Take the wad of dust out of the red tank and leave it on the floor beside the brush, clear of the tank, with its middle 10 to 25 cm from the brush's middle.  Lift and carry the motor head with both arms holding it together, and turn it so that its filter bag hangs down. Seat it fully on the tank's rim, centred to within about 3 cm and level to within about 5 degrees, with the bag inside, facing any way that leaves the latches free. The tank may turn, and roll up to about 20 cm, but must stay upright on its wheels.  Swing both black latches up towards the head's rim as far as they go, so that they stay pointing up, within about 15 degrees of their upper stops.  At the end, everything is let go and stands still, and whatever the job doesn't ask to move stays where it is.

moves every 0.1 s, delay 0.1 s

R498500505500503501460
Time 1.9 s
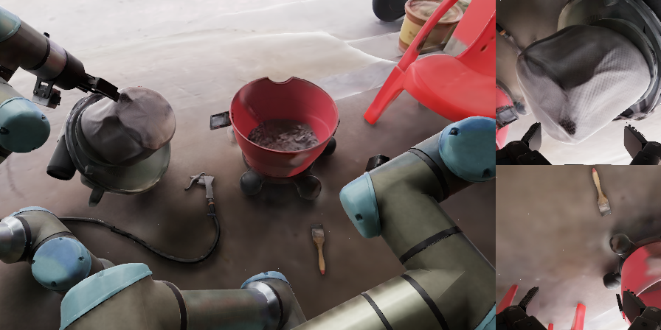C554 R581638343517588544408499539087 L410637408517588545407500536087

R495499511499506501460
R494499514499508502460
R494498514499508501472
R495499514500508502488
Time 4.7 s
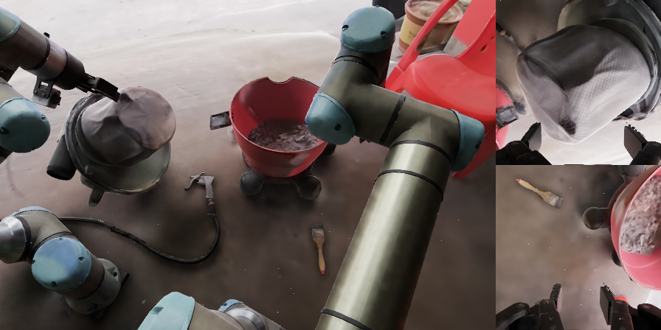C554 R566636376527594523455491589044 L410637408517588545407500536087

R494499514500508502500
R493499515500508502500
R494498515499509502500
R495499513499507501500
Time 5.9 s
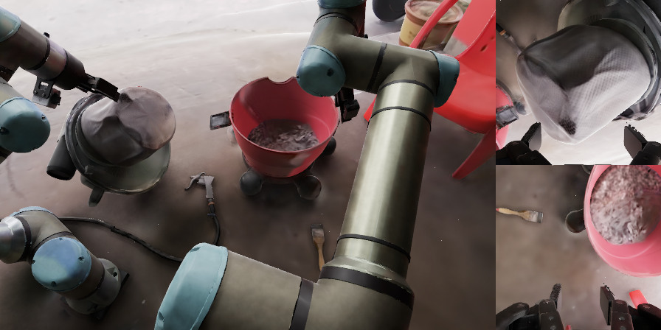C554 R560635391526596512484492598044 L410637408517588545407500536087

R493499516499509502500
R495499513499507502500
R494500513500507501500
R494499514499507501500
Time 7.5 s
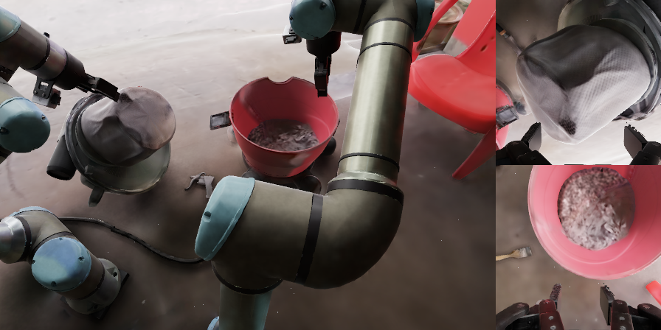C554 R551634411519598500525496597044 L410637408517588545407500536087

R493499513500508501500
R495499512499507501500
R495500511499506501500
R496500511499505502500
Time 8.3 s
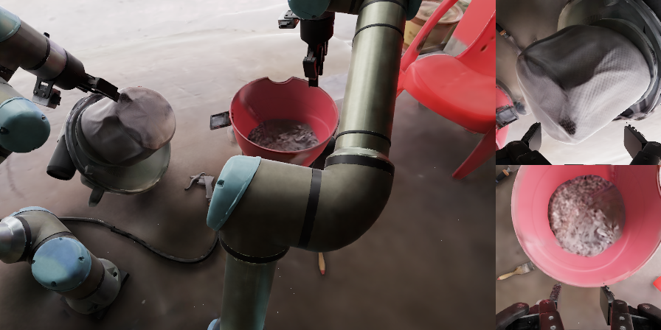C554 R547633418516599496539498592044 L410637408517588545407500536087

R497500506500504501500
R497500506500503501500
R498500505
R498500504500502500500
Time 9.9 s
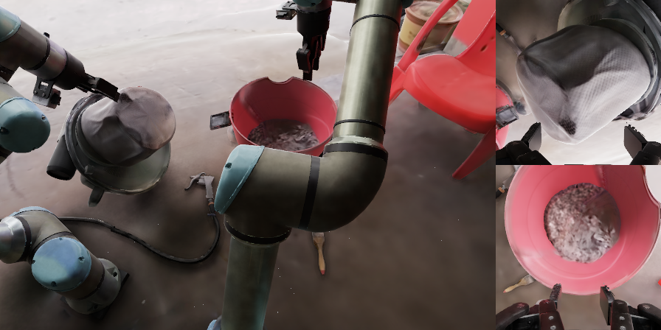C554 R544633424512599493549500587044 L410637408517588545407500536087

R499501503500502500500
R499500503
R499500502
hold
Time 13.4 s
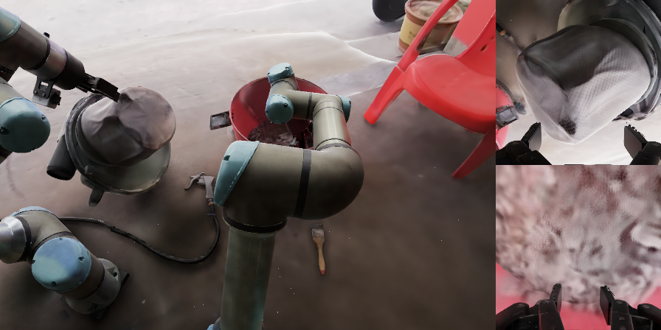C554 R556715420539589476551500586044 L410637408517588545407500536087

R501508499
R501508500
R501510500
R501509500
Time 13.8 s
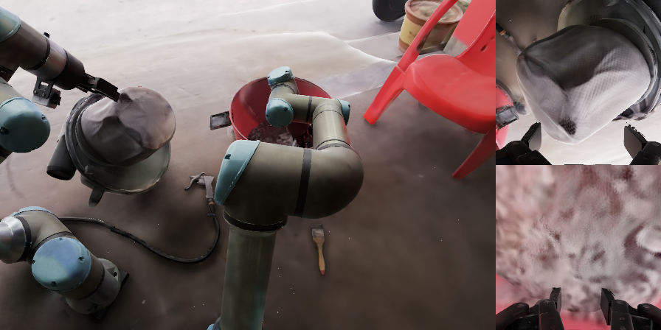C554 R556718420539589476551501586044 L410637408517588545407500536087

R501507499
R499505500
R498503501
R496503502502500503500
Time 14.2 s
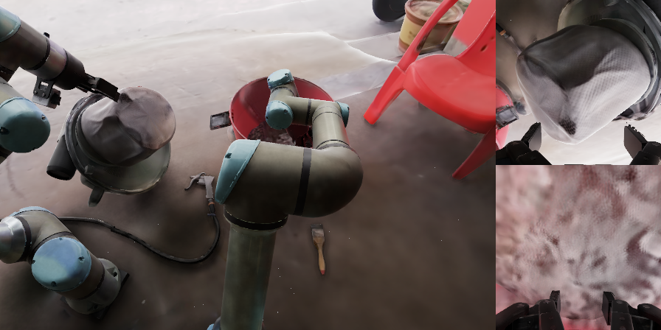C554 R556720420539589476551500586044 L410637408517588545407500536087

R494502503504500506500
R495501502505500507500
R496500502504500506500
R498499501502500504500
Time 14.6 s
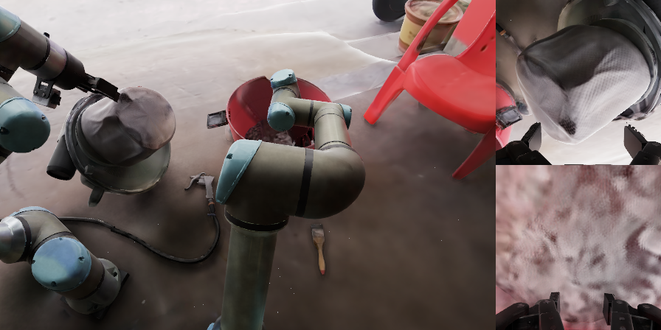C554 R555721421533592480551500586044 L410637408517588545407500536087

R498500502503500505500
R498500501504500507500
R497500502505500508500
R497500501504500507500
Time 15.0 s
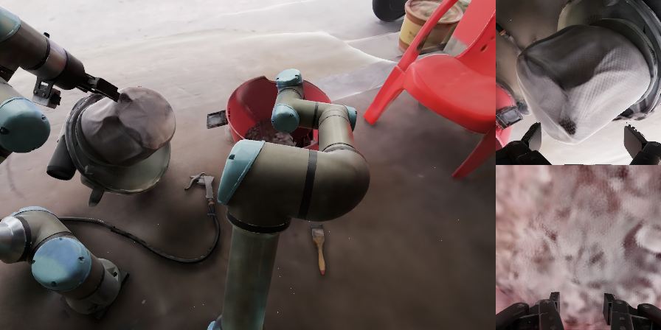C554 R554722421526595484551500586044 L410637408517588545407500536087

R498500501503500505500
R500500500503500504500
R501501500503500504500
R502501499503500504500
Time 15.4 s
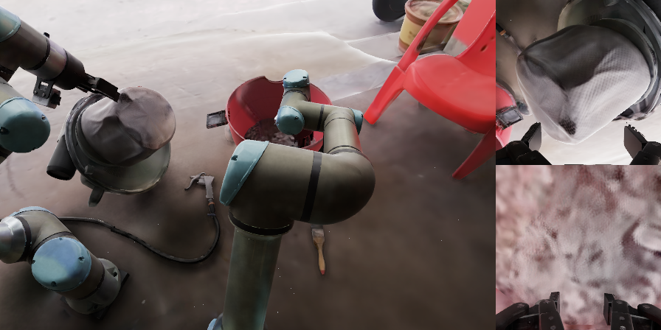C554 R553722422520597488551500586044 L410637408517588545407500536087

R502501499502500505500
R502501499502500504500
R502501499503500504500
R501501499503500504500
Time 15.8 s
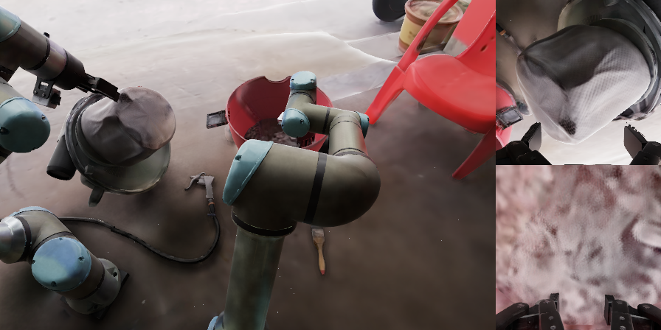C554 R553723421515598491551501586044 L410637408517588545407500536087

R502501499503500505500
R501501499501500503500
hold
hold
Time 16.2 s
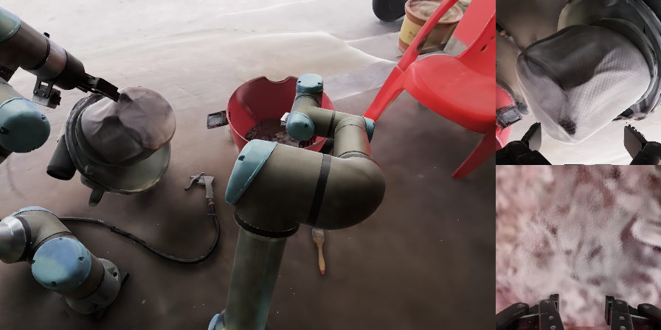C554 R554723421510599493551501586044 L410637408517588545407500536087

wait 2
R501500500501500501500
R501501500502500502500
R501502500502500503500
R500503500
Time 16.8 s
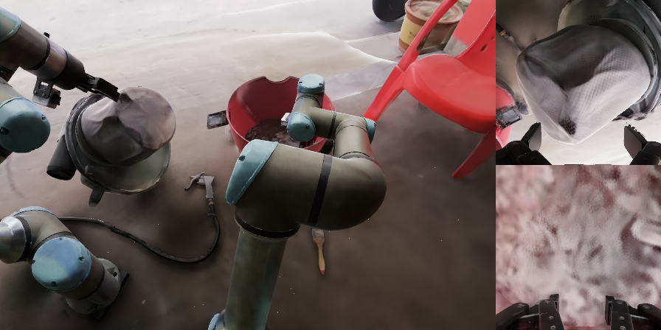C554 R554723421509599495551500586044 L410637408517588545407500536087

R500503500501500502500
R501504499502500503500
R501504499502500503500
R501503499
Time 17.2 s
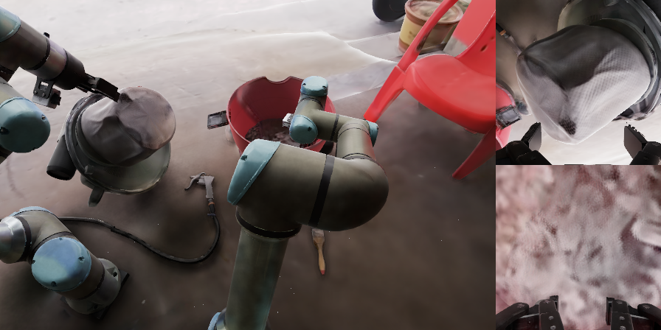C554 R554724421505600497551500586044 L410637408517588545407500536087

R500500500
hold
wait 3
R499500503502500503500
R498500505504500507500
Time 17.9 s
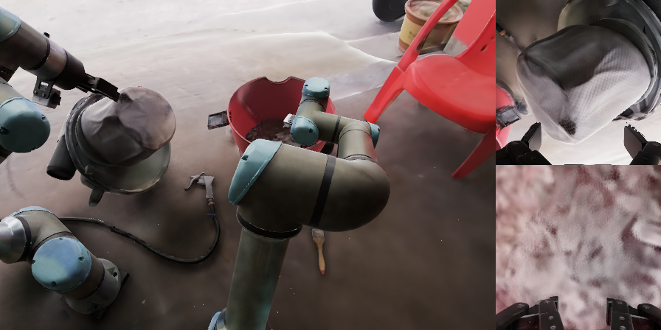C554 R554725421505600497551500586044 L410637408517588545407500536087

R498500507505500509500
R498501504504500507500
R498501504502500504500
R498501503501500502500
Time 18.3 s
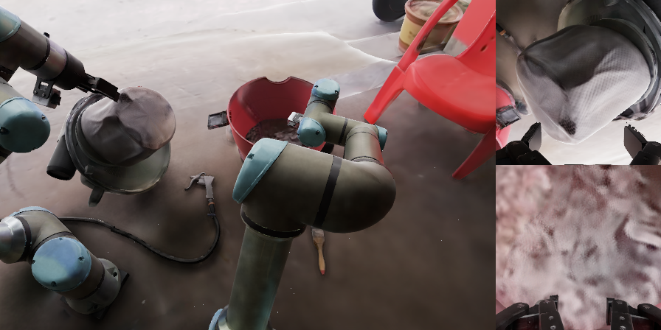C554 R553725423496600502551500586044 L410637408517588545407500536087

R499500504501500502500
R499502504
R499502504501500502500
R499502504
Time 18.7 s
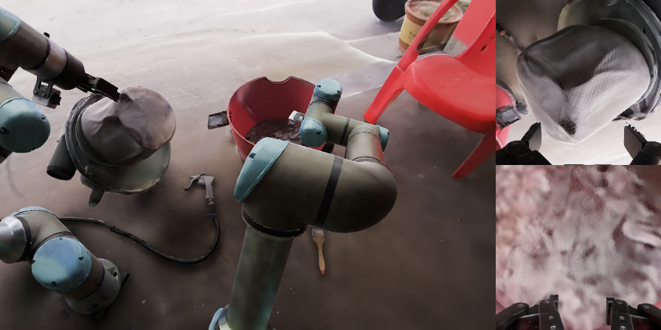C554 R553724424493600504551500586044 L410637408517588545407500536087

R498502503501500502500
R499502503
R499502502
R499502502500500501500
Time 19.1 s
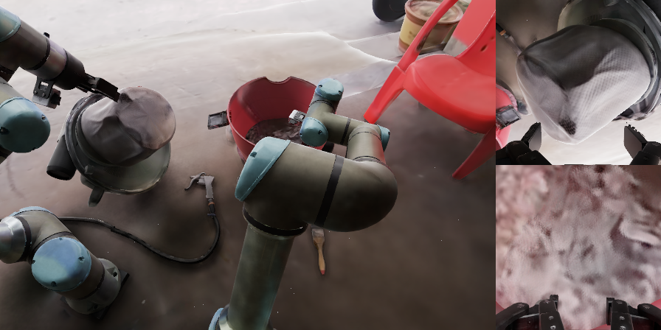C554 R552724426491599505551500586044 L410637408517588545407500536087

R498501502
R498501503
R499502502501500501500
R498502503
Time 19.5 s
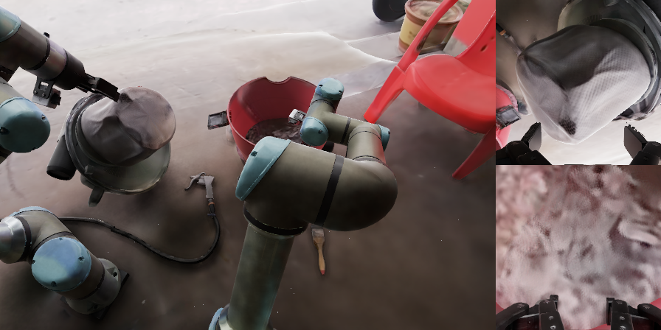C554 R552724426491599505551500586044 L410637408517588545407500536087

R498502502
R498501502
R498502501
R499502500
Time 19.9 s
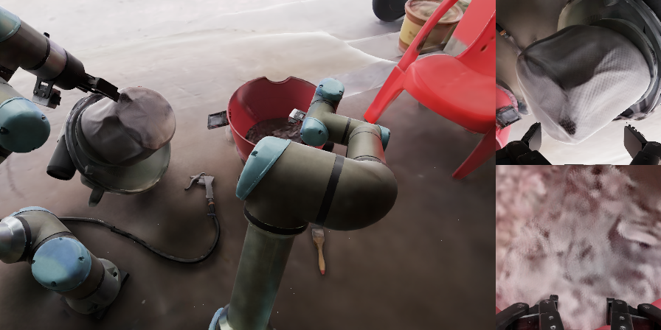C554 R552725427490599506551500586044 L410637408517588545407500536087

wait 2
R499498500
R498495501
R497490502500500501500
R496485503501500502500
R494480503502500503500
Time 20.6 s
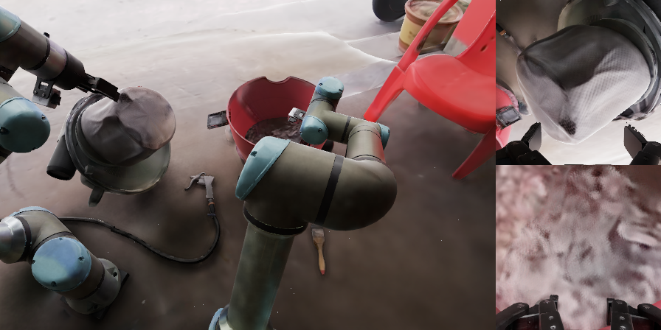C554 R551723428489599506551501586044 L410637408517588545407500536087

R494478504503500504500
R494475504503501505500
R494475505503503506500
R492471505503507508500
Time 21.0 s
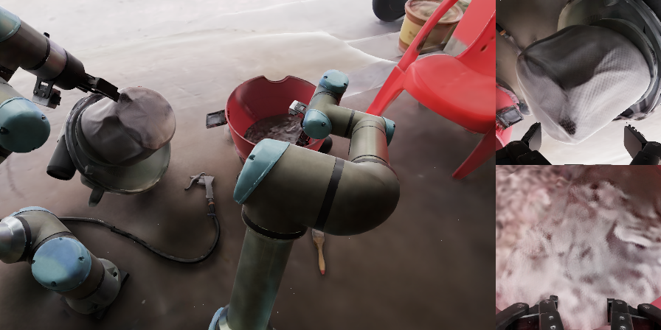C554 R548716429484598509552501586044 L410637408517588545407500536087

R491470506504511511500
R490470505503514512500
R489472505502514512500
R490478504500516512500
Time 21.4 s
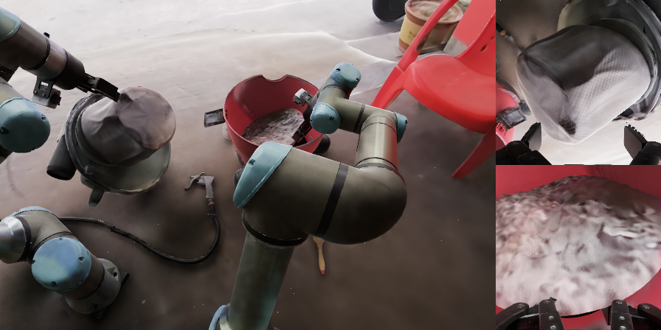C554 R545705431472595516563505578044 L410637408517588545407500536087

R492480504500517512500
R492484503498518512500
R490485502498517512500
R489486503497517513500
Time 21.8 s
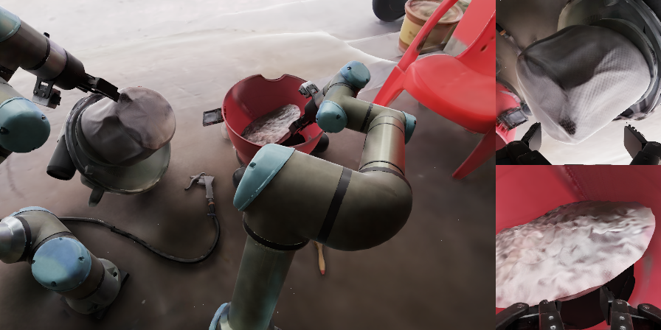C554 R541699432462590522576517563044 L410637408517588545407500536087

R489485504497517513500
R489487504496517513500
R489489503496517513500
R489490503495517513500
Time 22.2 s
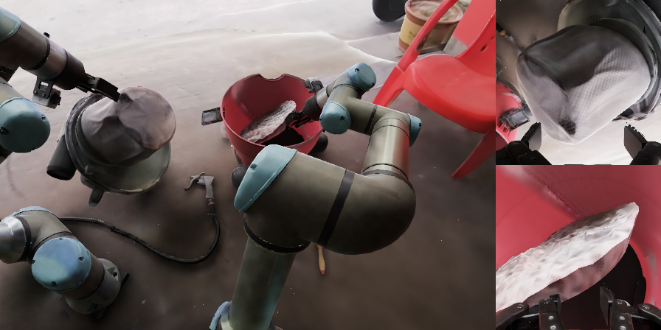C554 R537694434453584527584532544044 L410637408517588545407500536087

R488490503495516513500
R487491503494515514500
R487492504495515514500
R487492504494515514500
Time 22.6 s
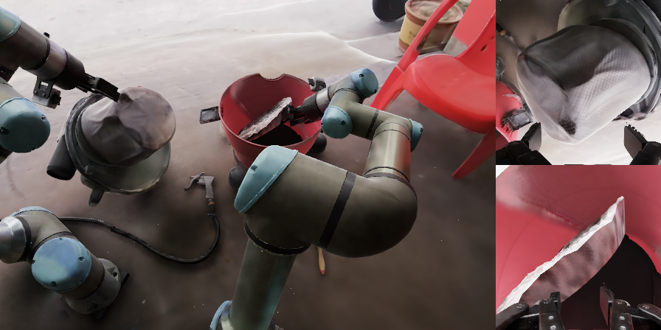C554 R533691435445577532584549524044 L410637408517588545407500536087

R487492504493515514500
R487490504493514515500
R486490505493514516500
R486491504494512515500
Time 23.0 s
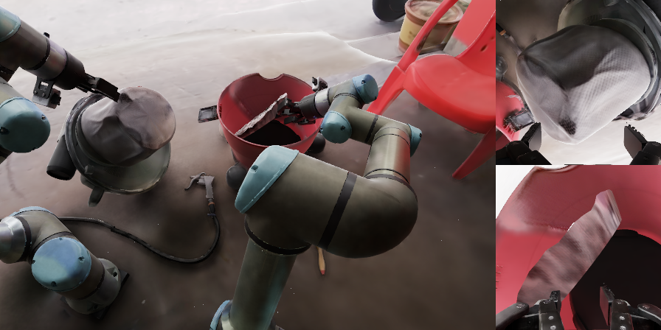C554 R528688437438569536576565504044 L410637408517588545407500536087

R486491505494511514500
R490494503495508510500
R489495504495508511500
R488495504495507512500
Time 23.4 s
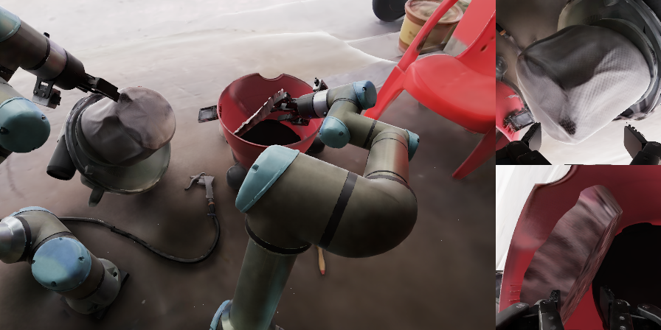C554 R523685438432561540563577490044 L410637408517588545407500536087

R488495504495507511500
R488495504495506511500
R487496504494507511500
R487496505494506512500
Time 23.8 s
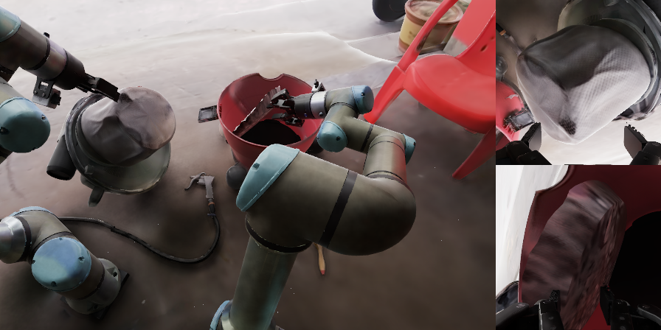C554 R519683440428554543551584480044 L410637408517588545407500536087

R490496504496504506500
R493496503
R495493502
R497489502
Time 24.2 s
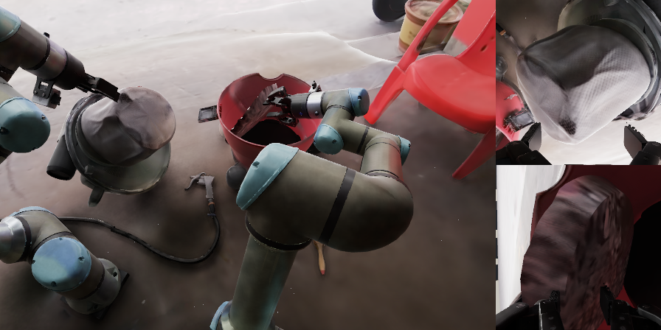C554 R515681441426550544543586474044 L410637408517588545407500536087

R497490502500500498500
R497494502499500497500
R496500502496500493500
R496502502495500491500
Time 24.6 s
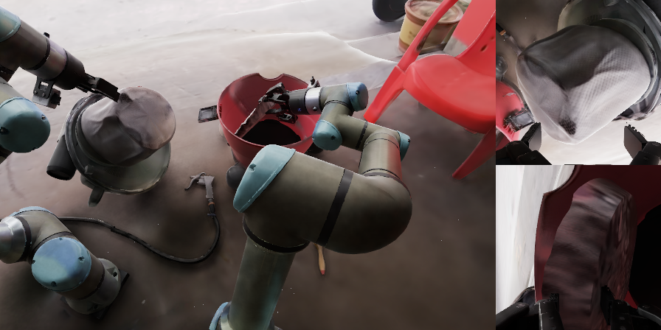C554 R514679442427553543545585473044 L410637408517588545407500536087

R496504502494500490500
R497503501496500493500
R498502501496500494500
R498503501497500494500
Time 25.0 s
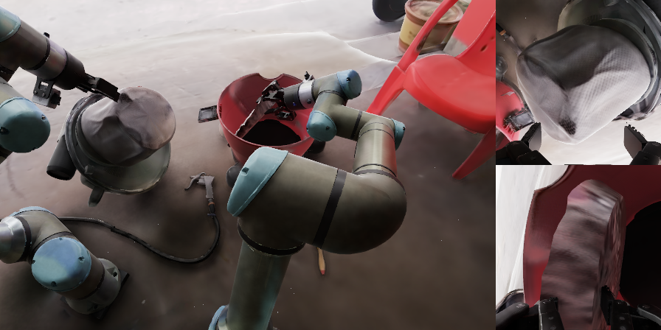C554 R513680443433563540554578468044 L410637408517588545407500536087

R497503502496500493500
R497503501497500494500
R498503501497500495500
R499503501497500496500
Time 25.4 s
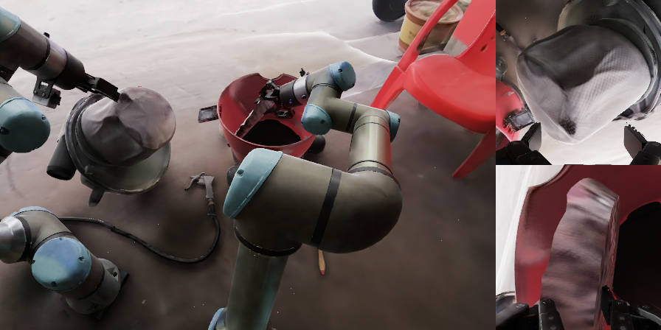C554 R512682443438569537560572465044 L410637408517588545407500536087

R498502501497500496500
R498503501497500496500
R498503500498500496500
R499502501498500496500
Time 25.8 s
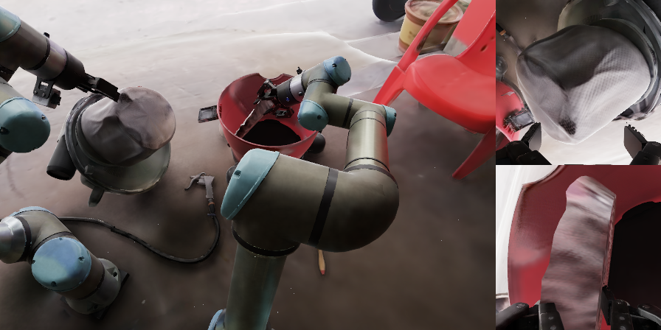C554 R512682443442574534563568462044 L410637408517588545407500536087

R499502501498500496500
R499502501497500495500
R498503501497500495500
R498503500497500496500
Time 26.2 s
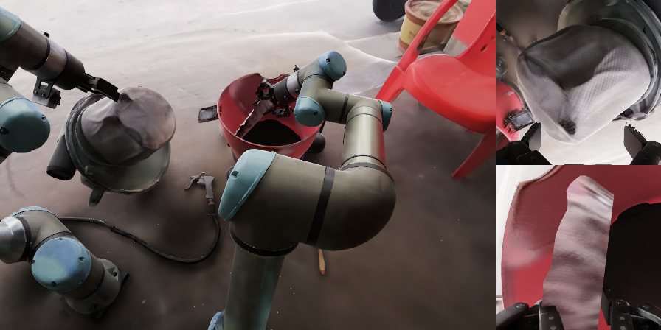C554 R512683444446578532567563460044 L410637408517588545407500536087

R498503501498500496500
R499503500498500496500
R499502501498500497500
hold
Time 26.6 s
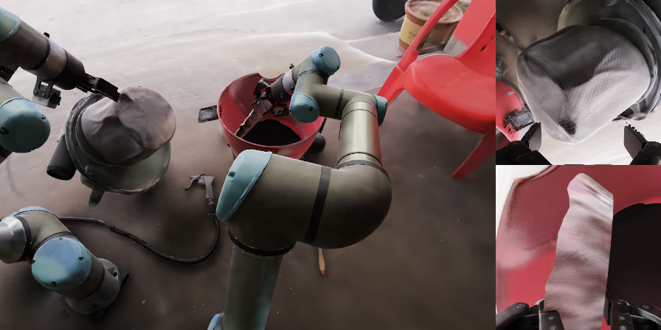C554 R511684444450581530570558459044 L410637408517588545407500536087

hold
hold
hold
R501500499500500500460
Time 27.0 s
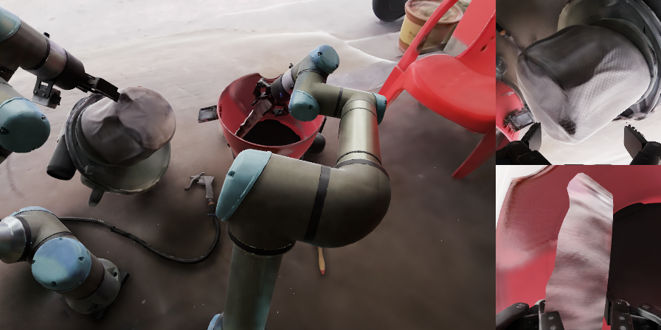C554 R511684444451582529570557458044 L410637408517588545407500536087

R501501499500500500460
R502502498500500500460
R503501499500500500470
R503501499500500500473
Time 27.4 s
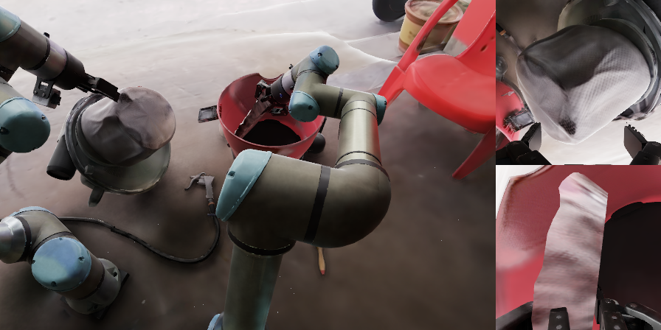C554 R511685444450582529570557458027 L410637408517588545407500536087

R503501499500500500473
R503501499500500500473
R503502498
R502501498
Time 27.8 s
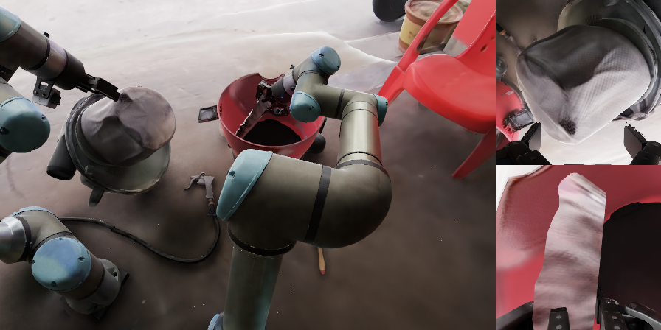C554 R512685443450582529570557458027 L410637408517588545407500536087

R502501499
hold
hold
R503489498501500501490
R505477497502500502490
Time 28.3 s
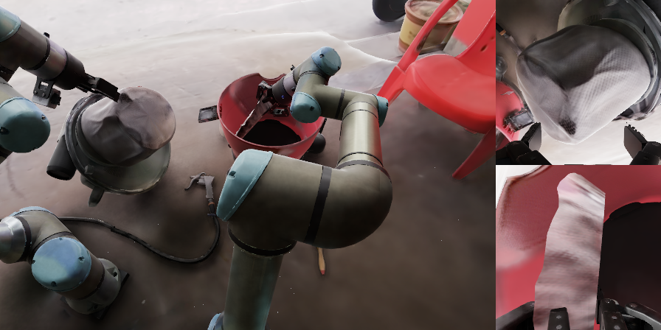C554 R512685443450582529570557458026 L410637408517588545407500536087

R508457496503500504490
R509447496503500505490
R513443493504500506490
R516445490504500506490
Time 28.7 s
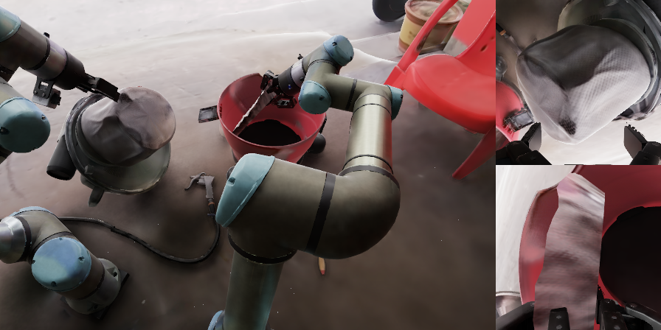C554 R515671441446578531567562460026 L410637408517588545407500536087

R522449485504500506490
R526451482504500506490
R531457477505500506490
R533461474505500506490
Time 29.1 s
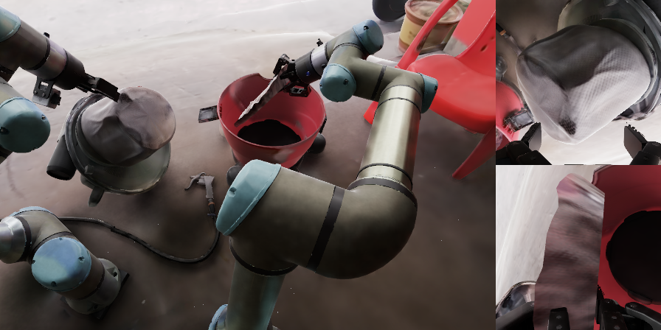C554 R523653436440572535562569463026 L410637408517588545407500536087

R535464472504500506490
R536466472503500507490
R537465473504500506490
R537466472505500506490
